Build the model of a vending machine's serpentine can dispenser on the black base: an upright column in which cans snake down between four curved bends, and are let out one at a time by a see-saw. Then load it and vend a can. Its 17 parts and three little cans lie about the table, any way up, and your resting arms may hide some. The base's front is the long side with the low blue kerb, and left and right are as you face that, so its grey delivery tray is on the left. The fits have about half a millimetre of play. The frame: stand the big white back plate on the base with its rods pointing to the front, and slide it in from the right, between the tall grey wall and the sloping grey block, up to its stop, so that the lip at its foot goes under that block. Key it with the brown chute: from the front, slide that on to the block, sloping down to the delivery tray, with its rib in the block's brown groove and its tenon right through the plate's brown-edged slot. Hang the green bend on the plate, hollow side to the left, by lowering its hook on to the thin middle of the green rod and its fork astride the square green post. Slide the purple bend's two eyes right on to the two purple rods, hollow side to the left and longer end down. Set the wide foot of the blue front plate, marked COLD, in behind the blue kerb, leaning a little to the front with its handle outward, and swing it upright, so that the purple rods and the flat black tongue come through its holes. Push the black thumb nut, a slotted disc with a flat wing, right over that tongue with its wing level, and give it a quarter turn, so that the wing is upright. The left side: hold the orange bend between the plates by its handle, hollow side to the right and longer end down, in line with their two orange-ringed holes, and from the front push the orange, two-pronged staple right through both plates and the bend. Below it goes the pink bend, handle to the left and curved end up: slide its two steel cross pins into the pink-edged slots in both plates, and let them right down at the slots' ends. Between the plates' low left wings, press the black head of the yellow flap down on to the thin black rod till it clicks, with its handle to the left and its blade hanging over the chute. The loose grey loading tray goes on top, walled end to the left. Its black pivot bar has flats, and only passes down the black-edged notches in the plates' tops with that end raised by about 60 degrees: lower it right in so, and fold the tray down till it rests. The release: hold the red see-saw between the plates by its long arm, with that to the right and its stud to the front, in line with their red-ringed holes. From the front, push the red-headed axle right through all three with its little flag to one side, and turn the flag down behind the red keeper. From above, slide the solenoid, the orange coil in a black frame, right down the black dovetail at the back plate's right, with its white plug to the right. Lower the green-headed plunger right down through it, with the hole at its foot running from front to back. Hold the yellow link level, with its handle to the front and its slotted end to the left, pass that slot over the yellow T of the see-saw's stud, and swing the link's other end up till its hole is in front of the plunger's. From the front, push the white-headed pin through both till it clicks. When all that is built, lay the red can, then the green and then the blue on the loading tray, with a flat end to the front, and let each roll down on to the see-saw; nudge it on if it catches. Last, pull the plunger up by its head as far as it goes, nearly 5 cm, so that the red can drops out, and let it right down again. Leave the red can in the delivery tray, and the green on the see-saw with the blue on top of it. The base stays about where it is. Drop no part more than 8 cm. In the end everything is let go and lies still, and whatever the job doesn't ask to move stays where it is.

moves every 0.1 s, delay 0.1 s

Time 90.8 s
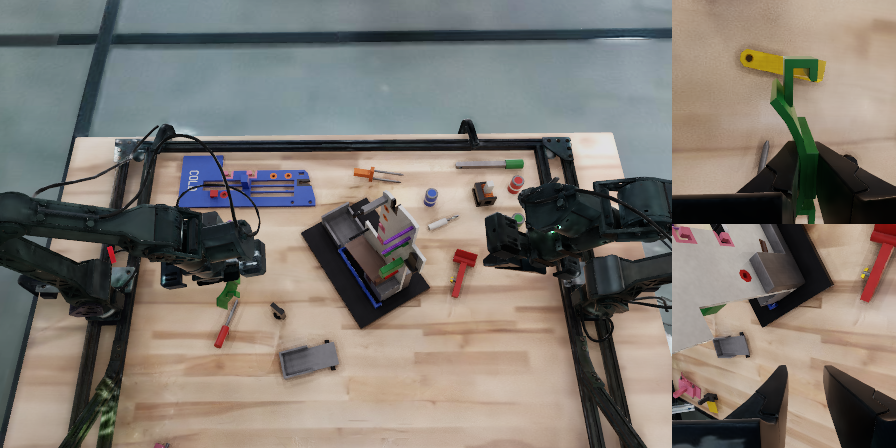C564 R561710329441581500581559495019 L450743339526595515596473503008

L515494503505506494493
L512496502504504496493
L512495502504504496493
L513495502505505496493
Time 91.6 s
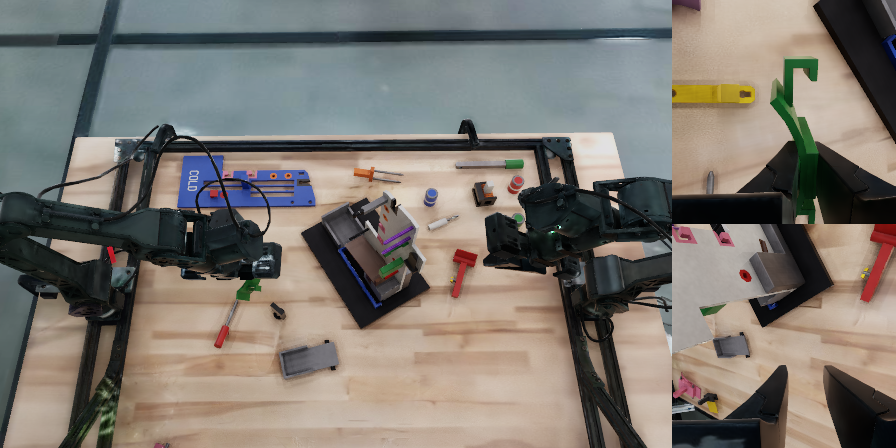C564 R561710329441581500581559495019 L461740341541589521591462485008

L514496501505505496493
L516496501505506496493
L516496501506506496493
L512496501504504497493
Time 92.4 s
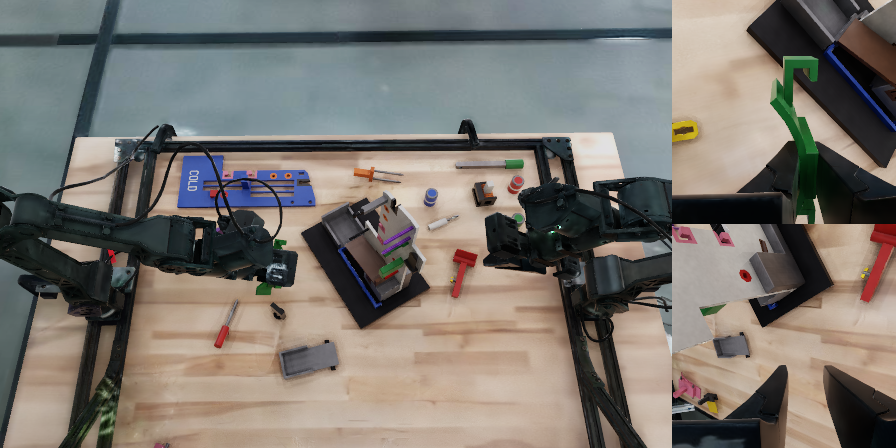C564 R561710329441581500581559495019 L472738342553581527584456467008

L511497500505504497493
L511496499505504497493
L513496499506505496493
L515495499507505496493
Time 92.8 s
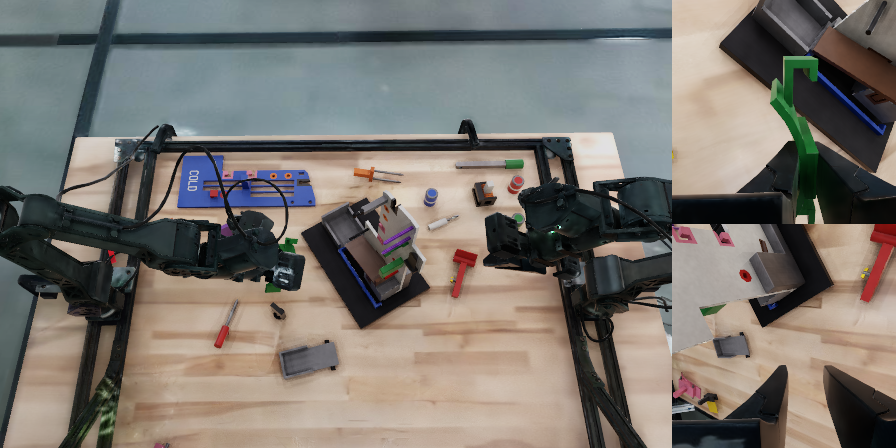C564 R561710329441581500581559495019 L477736342558576529579456458008

L515495499507505496493
L510496499504503497493
L510496499504503497493
L512495499506504496493
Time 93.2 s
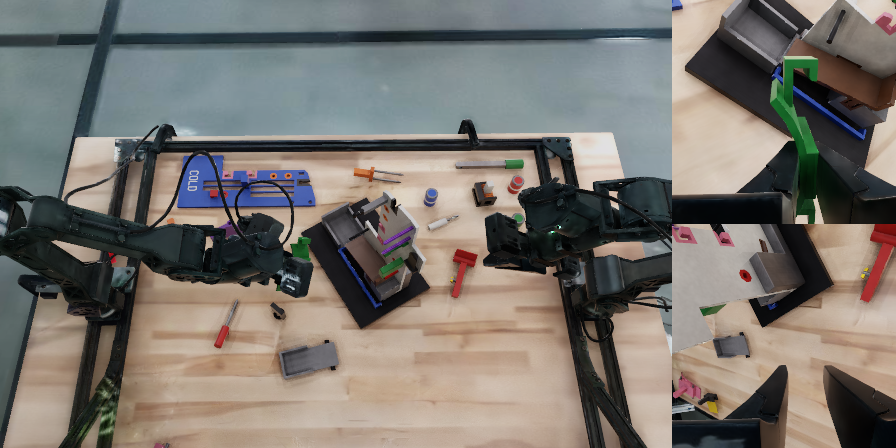C564 R561710329441581500581559495019 L482735342563571531574456450008

L516494499508505495493
L515494498508506496493
L514494498508505496493
L514493497508504495493
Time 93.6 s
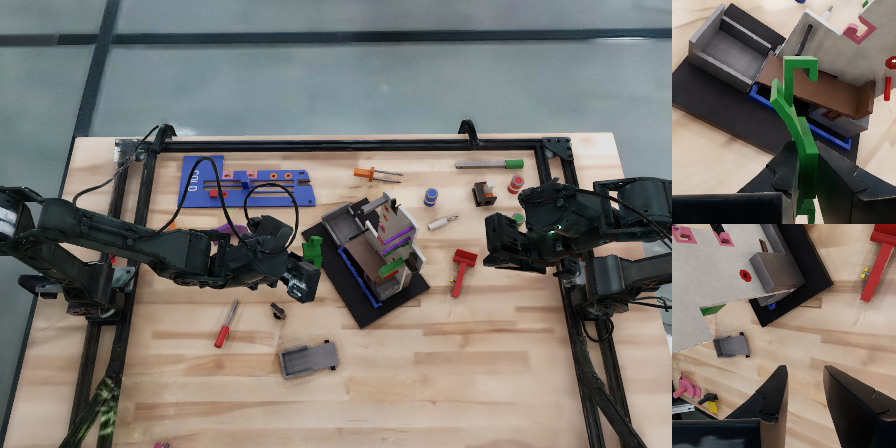C564 R561710329441581500581559495019 L488733341569565533568457440008

L515492497508504495493
L514493498507504496493
L513493497508504496493
L513491496509504495493
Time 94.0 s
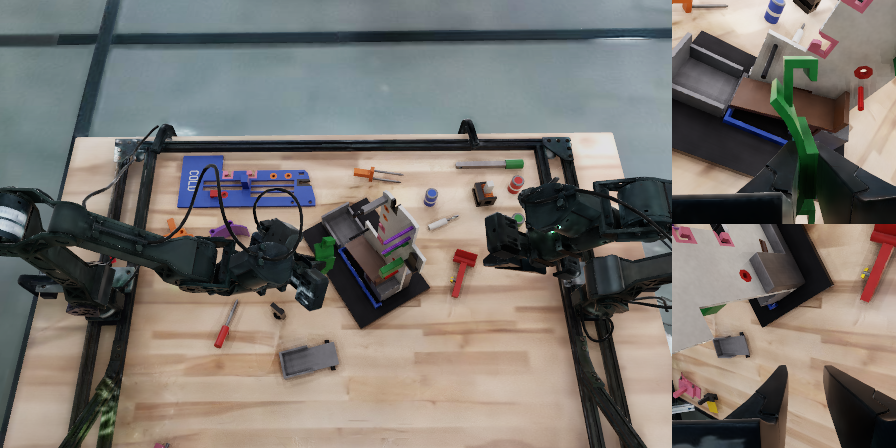C564 R561710329441581500581559495019 L493731340575557535562460432008

L513491496509504495493
L512493497507504496493
L515490495511504494493
L519486493515505492493
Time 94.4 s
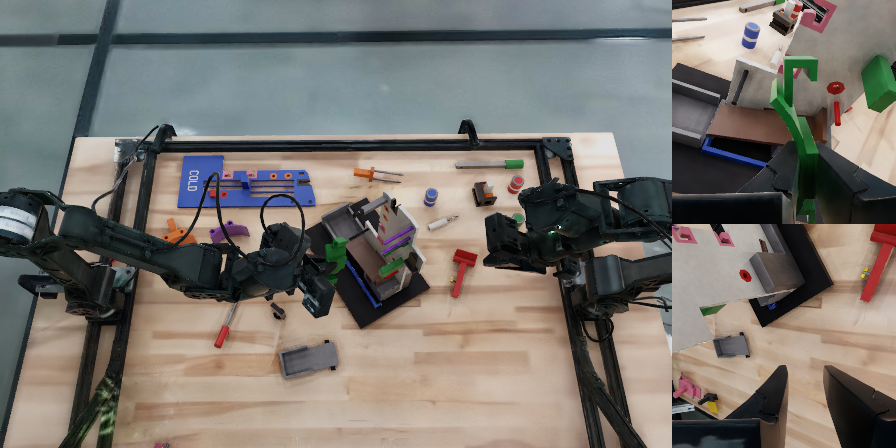C564 R561710329441581500581559495019 L499727339580548536555465424008

L519484491517504491493
L518485491517504492493
L515484491517502491493
L513483490517502491493
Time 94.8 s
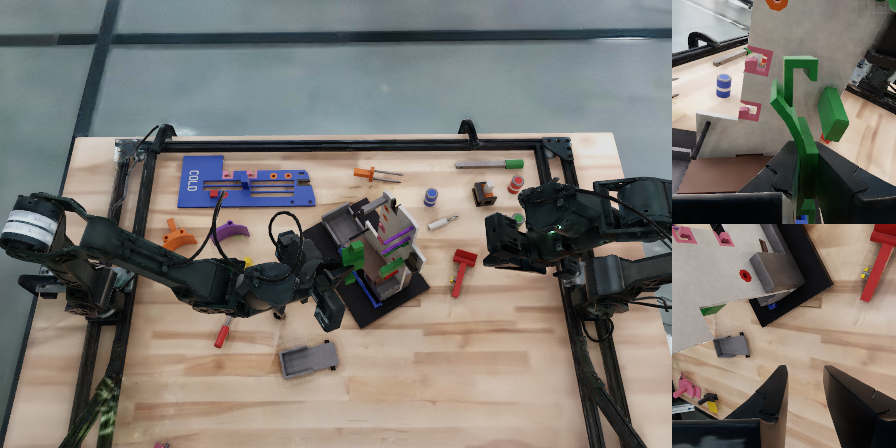C564 R561710329441581500581559495019 L507721336587529540546478414008

L510482490517500491493
L508483489517499491493
L504486491516498492493
L501488492513497493493
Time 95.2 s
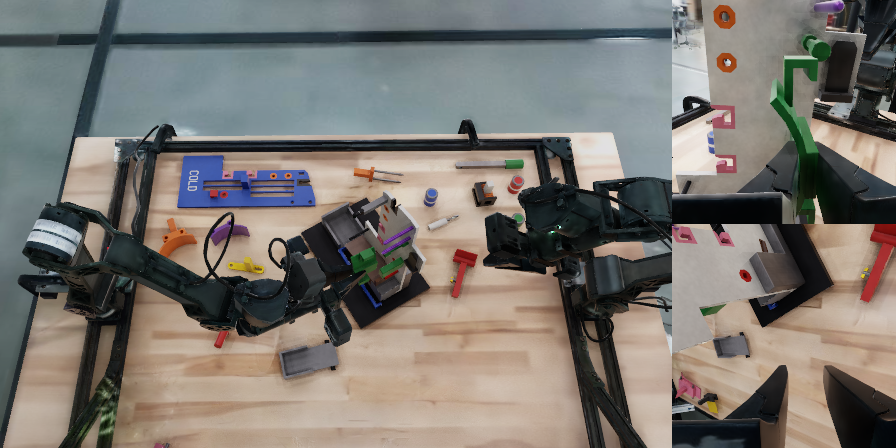C564 R561710329441581500581559495019 L511714332590508543544494410008

L500493495507498496493
L500497499
hold
hold
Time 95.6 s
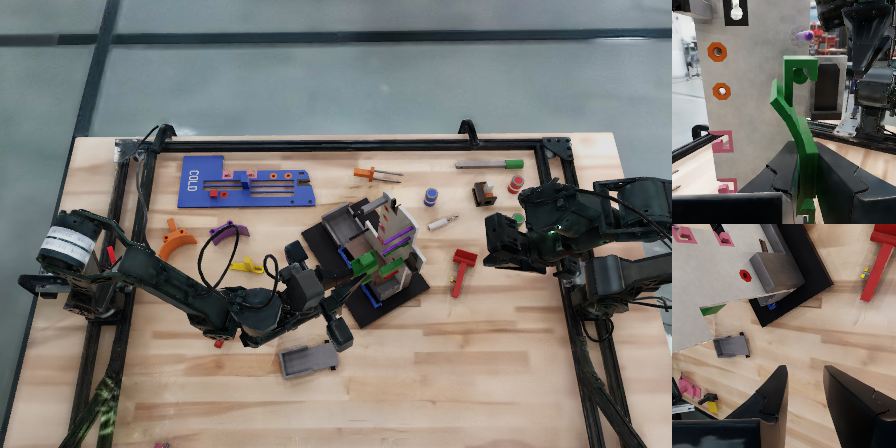C564 R561710329441581500581559495019 L511712331589500546546501411008

hold
L502498500
L503497501
L504497503
L504498502
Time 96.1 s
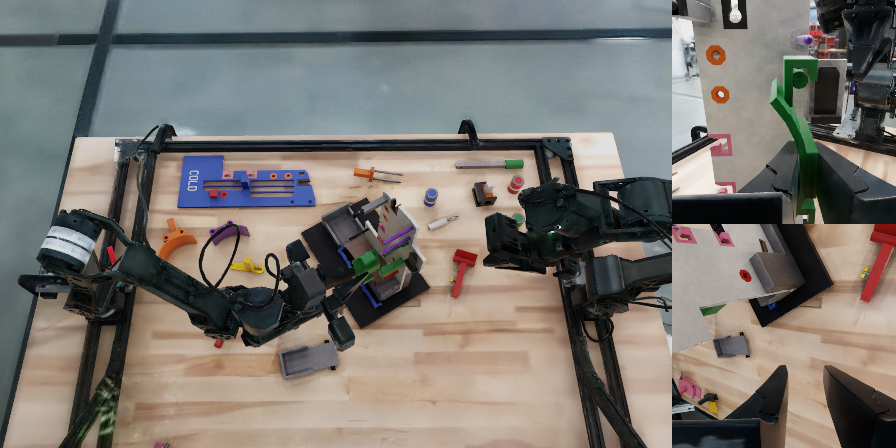C564 R561710329441581500581559495019 L512711331589500546546501411008

L504498502
L504499503
L503500502
L503500502
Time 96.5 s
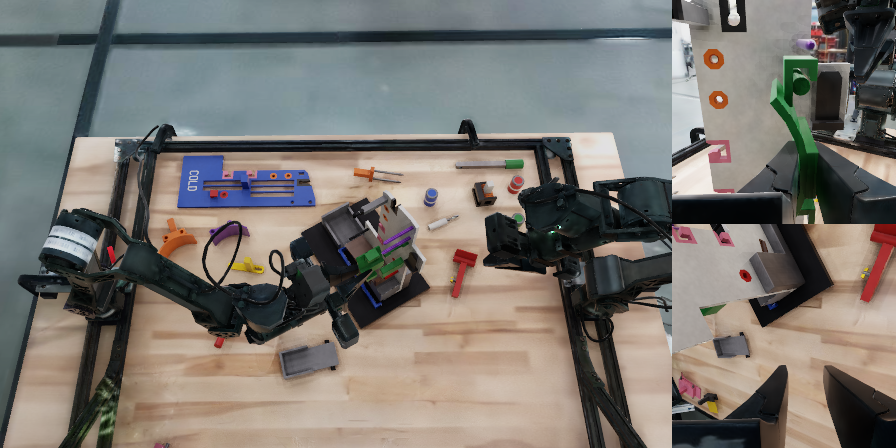C564 R561710329441581500581559495019 L513711332589500546546501411008

L504501502
L503500501
L503500502
L504500502
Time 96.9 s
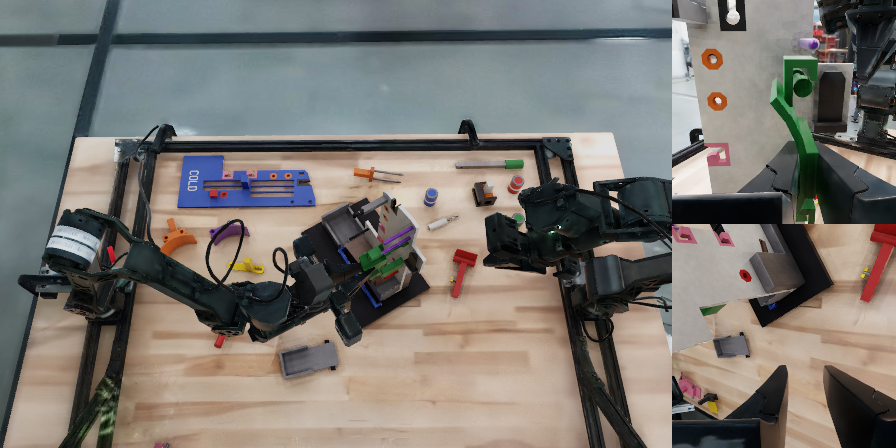C564 R561710329441581500581559495019 L514711333589500546546501411008

L504500502
L504500503
L503499502
L503499501
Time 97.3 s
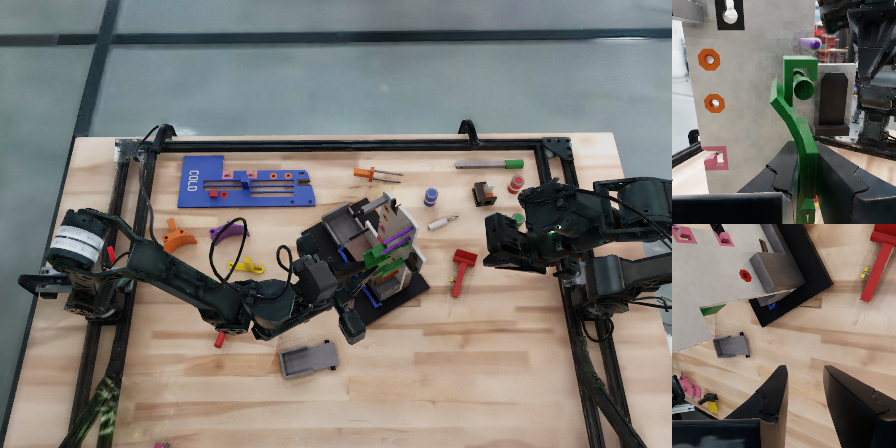C564 R561710329441581500581559495019 L516711334589500546546501411008

L504500502
L504500503
L504500503
L503500501
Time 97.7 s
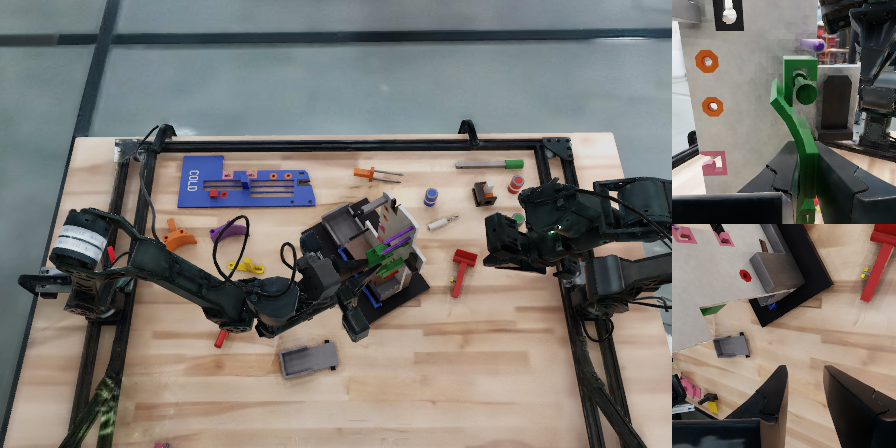C564 R561710329441581500581559495019 L517711334589500546546501411008

L503500501
L504500502
L504500502
L504500502
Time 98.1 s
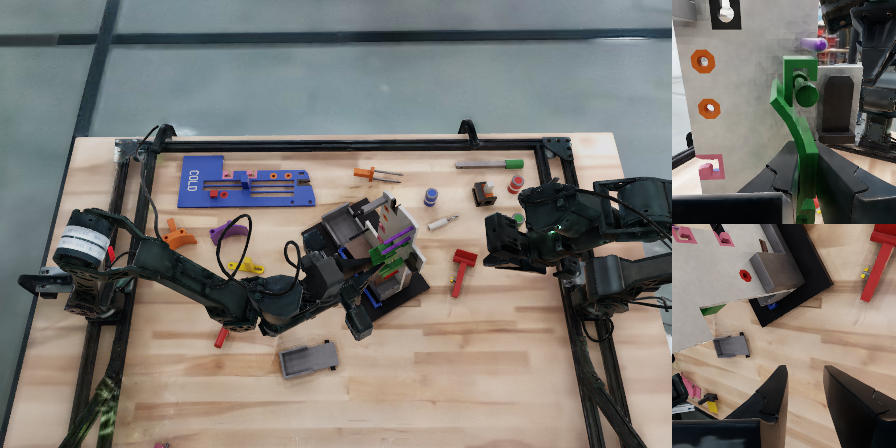C564 R561710329441581500581559495019 L518711335589500546546501411008

L503500502
L503500502
L504500502
L505500502
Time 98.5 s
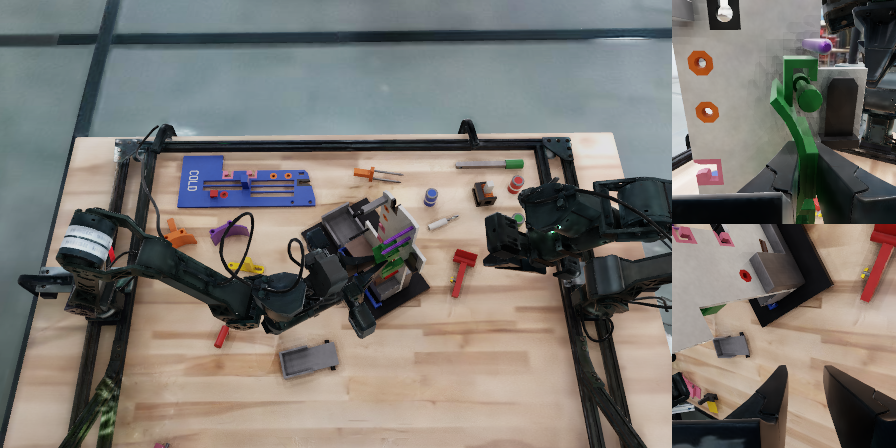C564 R561710329441581500581559495019 L520711336589500546546501411008

L505500502
L502500501
L502501501
L503500501
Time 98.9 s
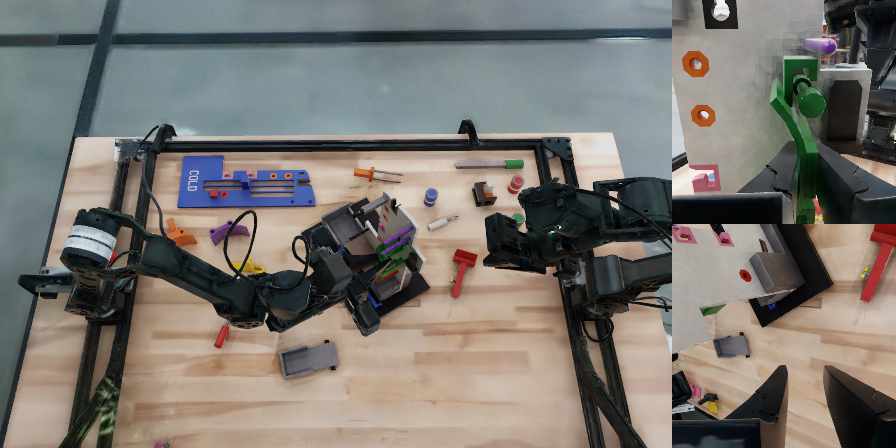C564 R561710329441581500581559495019 L521711337589500546546501411008

L504500501
L504500501
L503501500
L502502498
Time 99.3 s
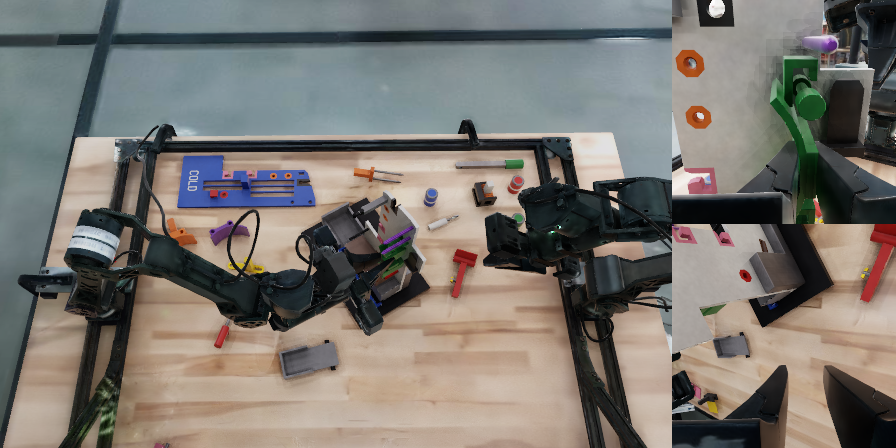C564 R561710329441581500581559495019 L522711337589500546546501411008

L501504499
L501504500
L500503500
L500503500
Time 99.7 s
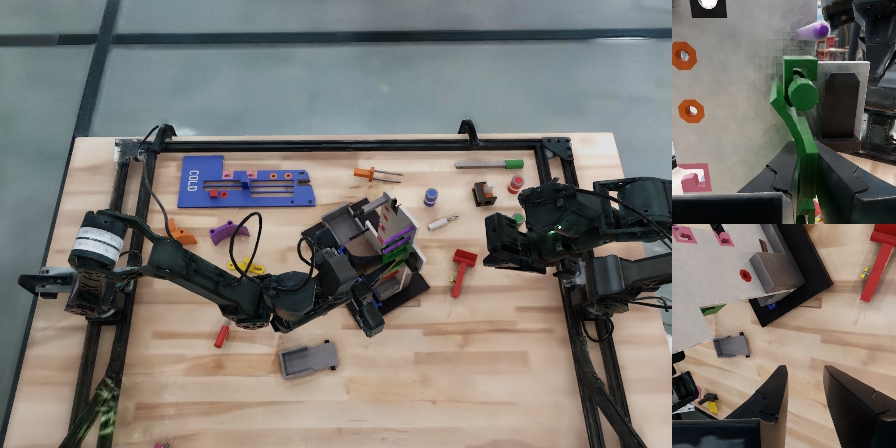C564 R561710329441581500581559495019 L523712336589500545545501411008

L500504500
L500503500
L500504500
L500505500
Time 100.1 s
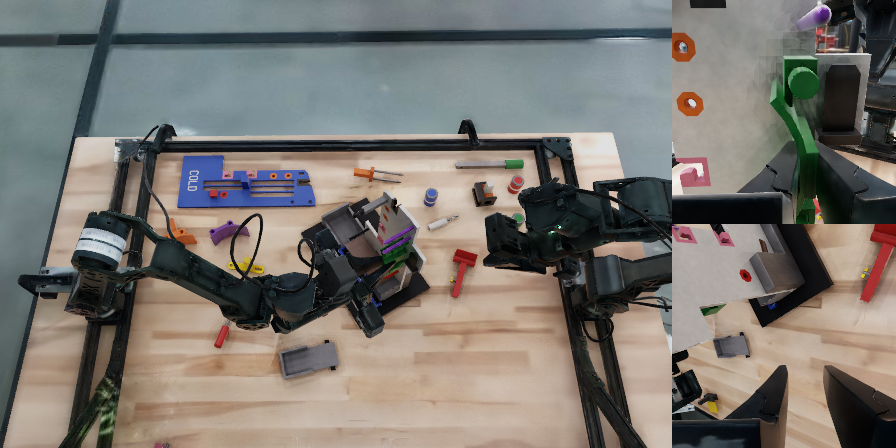C564 R561710329441581500581559495019 L523713336589500545545500411008

L500504500
L500502500
hold
L500502500
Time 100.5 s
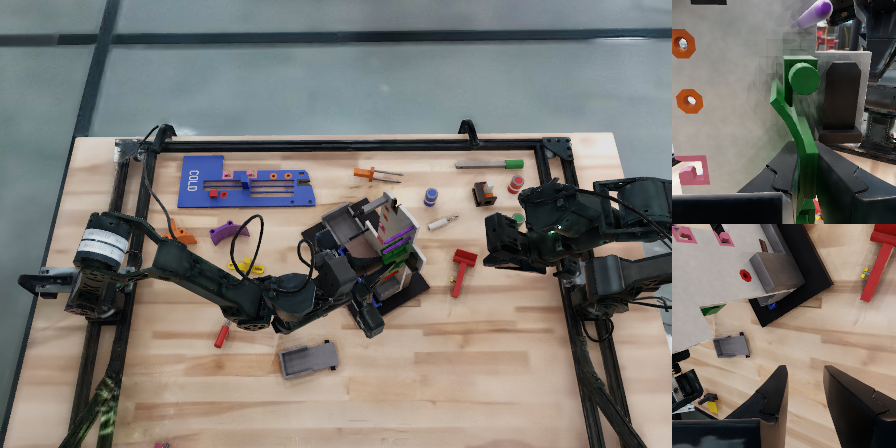C564 R561710329441581500581559495019 L523713336589499545545500411008

L500502500
L500502500
hold
L500501500500501500517
L500501500500501500517
L500501500500500500513
L500498500
L500498500
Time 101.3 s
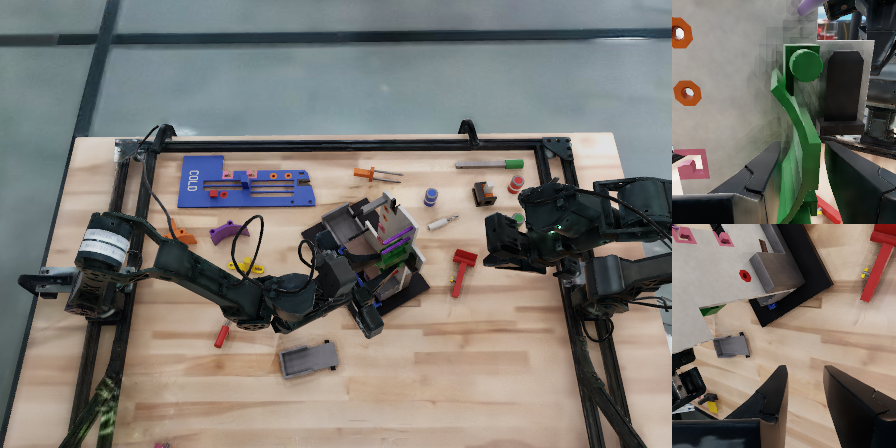C564 R561710329441581500581559495019 L523715337589500545545501411023

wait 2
L495500498
L489500494
L487501493
L487500495499501500500
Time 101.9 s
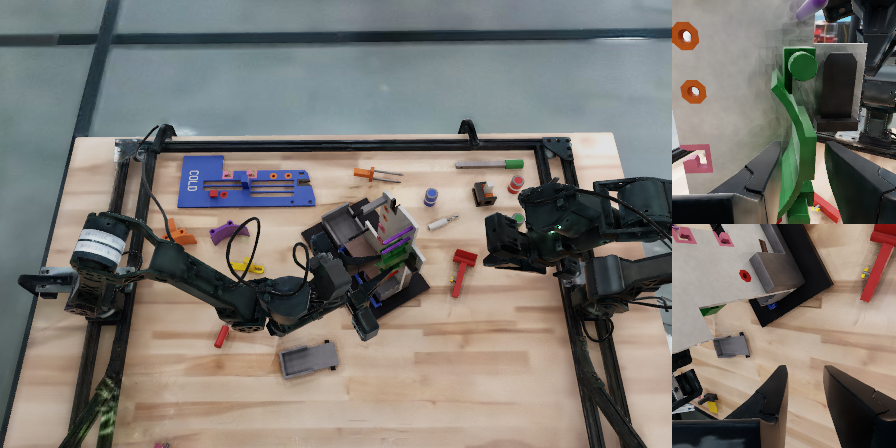C564 R561710329441581500581559495019 L520714335589500545545500411023

L487499496497501500500
L486498496496501500500
L486498496496500499500
L490494504490501498508
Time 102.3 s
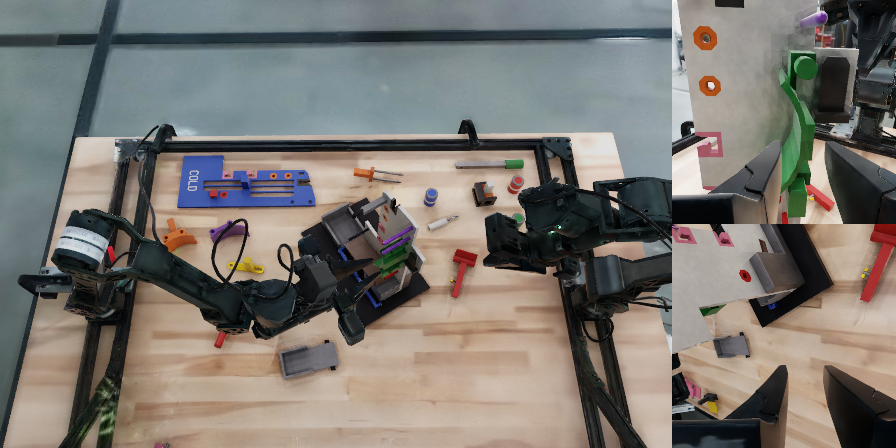C564 R561710329441581500581559495019 L515713333590501544544497410023

L494490512484502498508
L495492515481502498506
L495496513483502499500
L497498509488501499500
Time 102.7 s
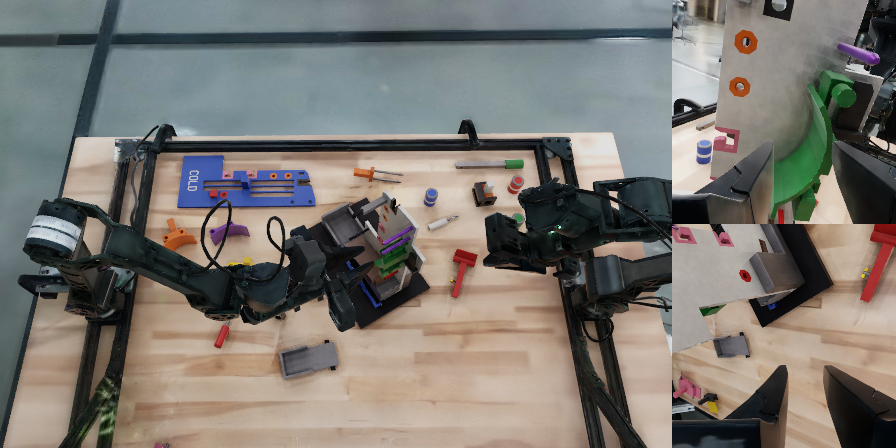C564 R561710329441581500581559495019 L512710337591507542542476413031

L497501510488500500500
L496504512486499501500
L496504511487499501500
L497505510489498500500
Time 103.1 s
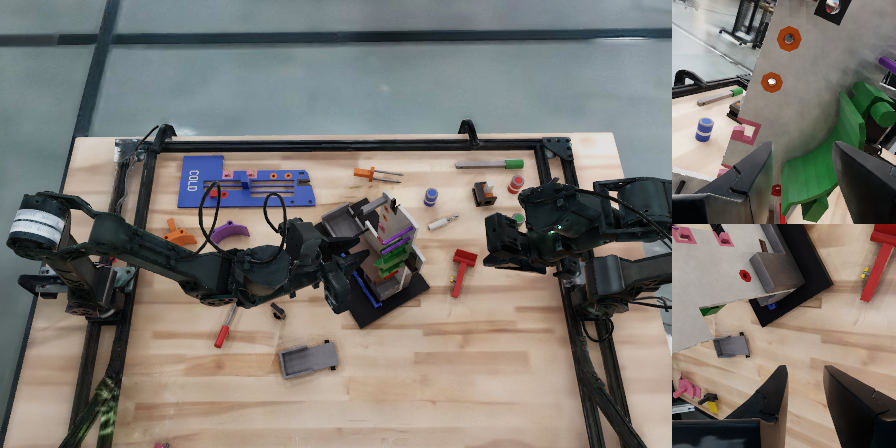C564 R561710329441581500581559495019 L511711342590515541543460419031

L497506511489497501500
L496508512487497501500
L497505507492498501500
L498505507493498501500
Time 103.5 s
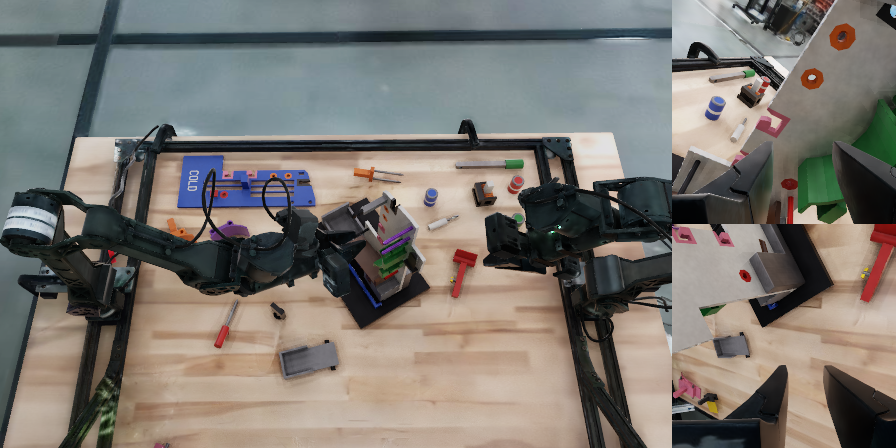C564 R561710329441581500581559495019 L509714346588522542547448428031

L497507509491497502500
L496509512489496502500
L497507507492497501500
L496507507492497501500
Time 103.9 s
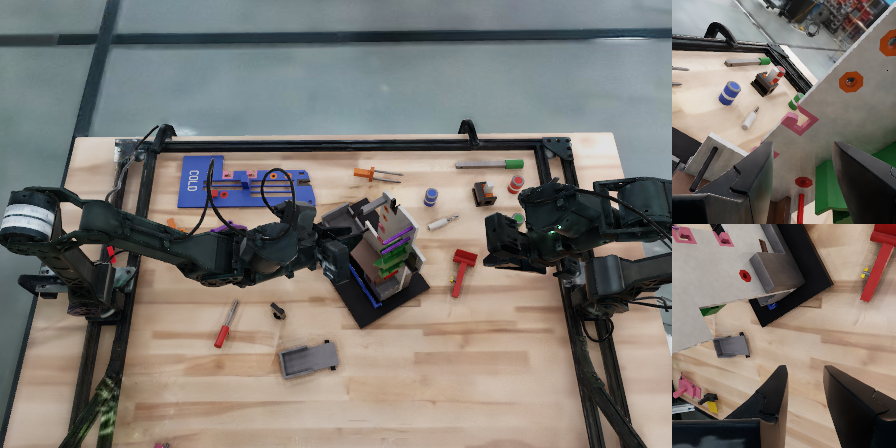C564 R561710329441581500581559495019 L508717349586529543551441438031

L495508509491496501500
L495509511489495501500
L497506507492496501500
L496506507492496501500
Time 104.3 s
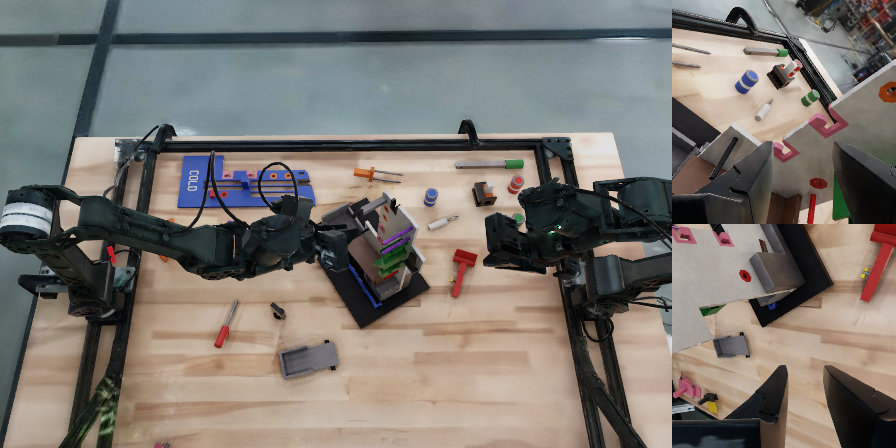C564 R561710329441581500581559495019 L506720353583536544555434449031

L494508509491495501500
L493510511490494502500
L496505507493496501500
L495506507493496501500
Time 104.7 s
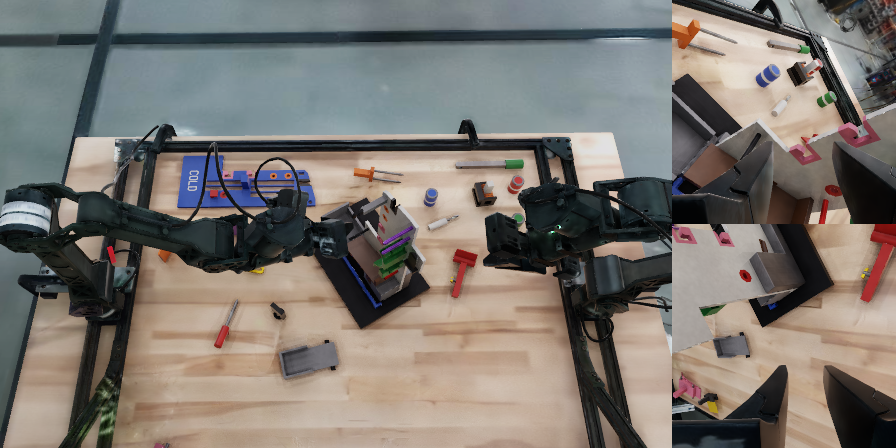C564 R561710329441581500581559495019 L503723356579542545560430461031

L493507508491495501500
L492509510489493501500
L495506506493495501500
L495505506493495501500
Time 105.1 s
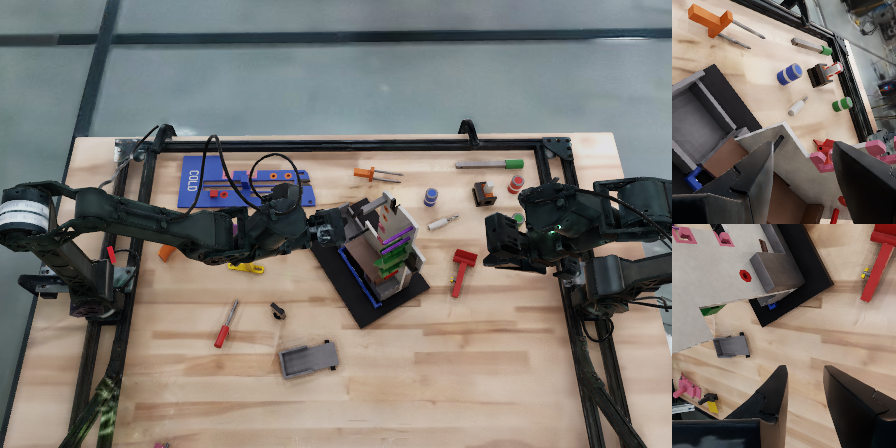C564 R561710329441581500581559495019 L501726359575549545563427474031

L493507507491494501500
L491508508489493501500
L494505505493496500500
L494504505494495500500
